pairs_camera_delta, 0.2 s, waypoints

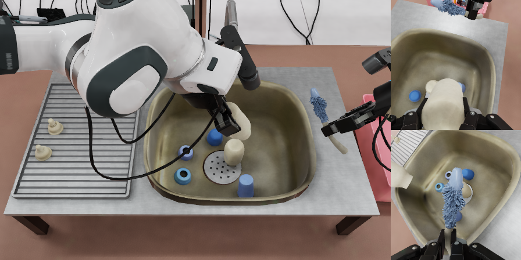R 288 -1 692, -60 39 70, 65 -27 71, 13. L 71 -22 656, 45 40 79, 26 79 -55, 52. Camera 873, 0 -56 -83

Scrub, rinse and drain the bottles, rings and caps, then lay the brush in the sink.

R: position x=-32 y=+6 z=-21 rotation rx=+10.2 ry=-17.9 rz=-10.2 grip=-13 | L: position x=+3 y=-23 z=-23 rotation rx=+2.7 ry=+8.5 rz=-1.7 grip=-39
